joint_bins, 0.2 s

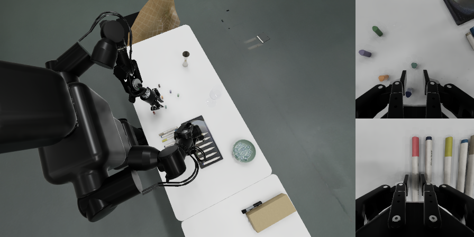R joints 88 1 -51 56 10 46 -31, 309 -141 20, -27 0 -96, 0 100 0, 24. L joints -91 19 40 -112 -135 -12 -36, 320 122 74, 40 -19 -90, -43 -90 0, 30. Camera 266 -243 1012, 11 25 -96, 91 -41 0

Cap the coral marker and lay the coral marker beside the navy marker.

128 128 128 128 128 129 128 71 128 128 128 128 128 128 128 88
